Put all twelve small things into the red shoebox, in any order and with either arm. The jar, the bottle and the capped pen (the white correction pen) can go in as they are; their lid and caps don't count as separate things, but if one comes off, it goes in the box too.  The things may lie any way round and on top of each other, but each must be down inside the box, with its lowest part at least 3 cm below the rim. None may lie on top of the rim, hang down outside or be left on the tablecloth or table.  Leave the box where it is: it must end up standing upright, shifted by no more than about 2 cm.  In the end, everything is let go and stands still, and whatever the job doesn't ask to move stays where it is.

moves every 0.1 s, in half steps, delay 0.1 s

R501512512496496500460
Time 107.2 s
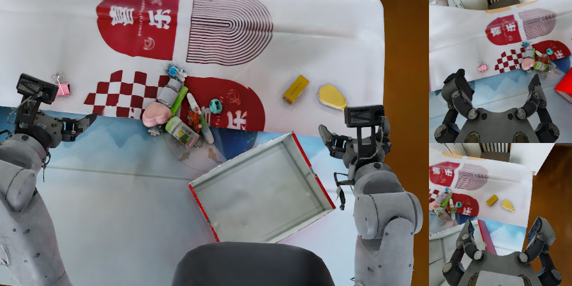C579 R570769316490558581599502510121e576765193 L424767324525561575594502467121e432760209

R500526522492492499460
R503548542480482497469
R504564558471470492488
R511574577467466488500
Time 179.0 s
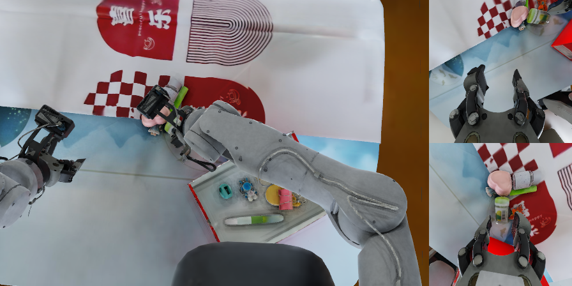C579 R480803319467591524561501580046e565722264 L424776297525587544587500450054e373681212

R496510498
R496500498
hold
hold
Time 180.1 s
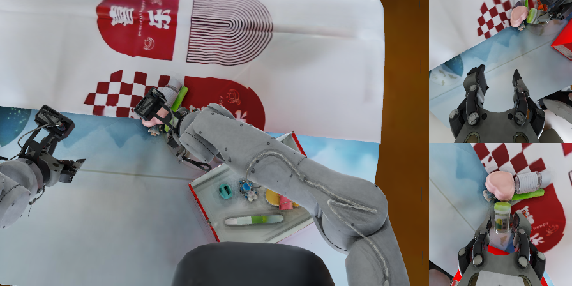C579 R477811320467591524560500580046e559725262 L424776297525586543587500450054e373681212

R500534498
R500522500
R498518498
R498510498500498500460
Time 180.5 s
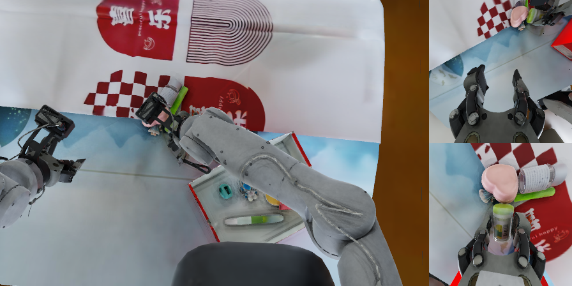C579 R477818319468591524560500580046e555728261 L424776297525586543587500450054e373681212

R500504498500498500460
R500500500500500500460
R500500500500500500460
R500500500500500500460
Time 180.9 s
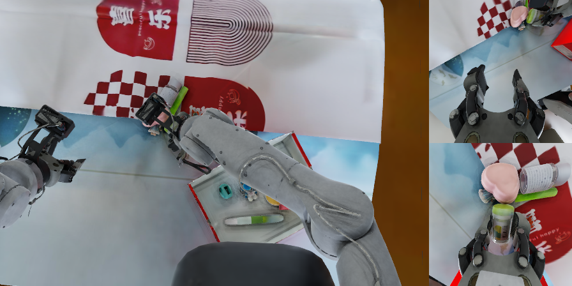C579 R477818319468591524560500580043e555728261 L424776297525586543587500450054e373681212

R500484500
R500466500
R500442502
R502424506
R501434508e529486510
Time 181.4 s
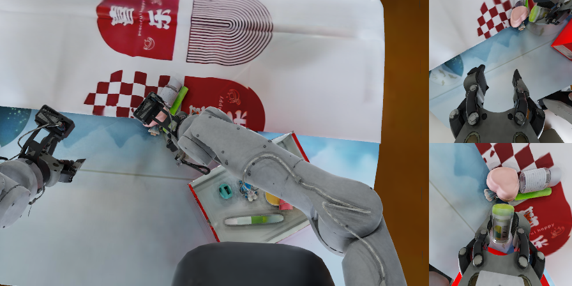C579 R477811318468592524560500580043e558726262 L424776297525586543587500450054e373681212

R501450508e520494505
R502476502
R502492500
R502496504
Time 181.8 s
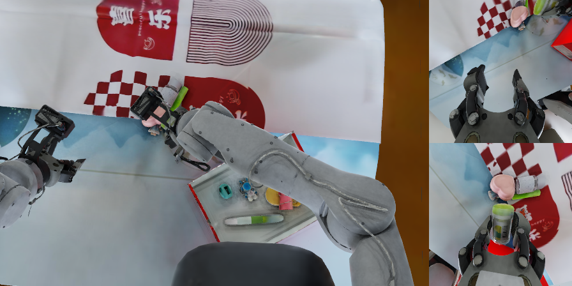C579 R476804319467591524559500580043e561724263 L424776297525586543587500450054e373681212

R502496504
R502496504
R502498504
hold
hold
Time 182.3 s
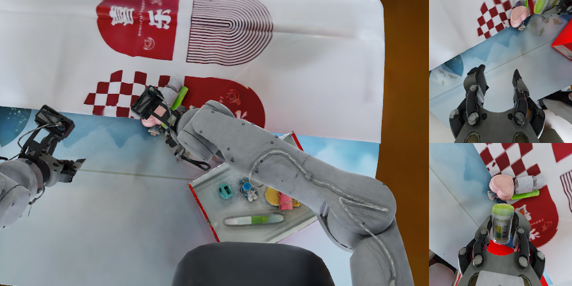C579 R477803319467591524560500580043e561724263 L424776297525586543587500450054e373681212

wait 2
R500480498
R502460498500504500490
R515428489502512502490
R532410478502518502490
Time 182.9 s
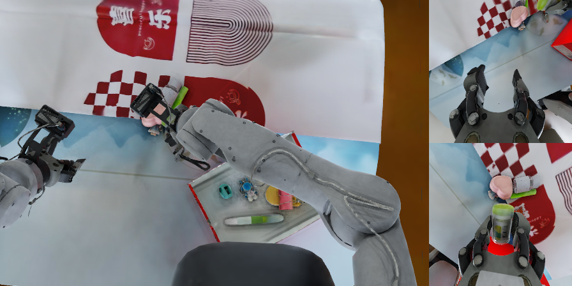C579 R478798319469592525562500578043e565722264 L424776297525586543587500450054e373681212

R561416456500518502490
R584432442500520500490
R603448429500520500490e614502472
R608452425502520500490e615506462
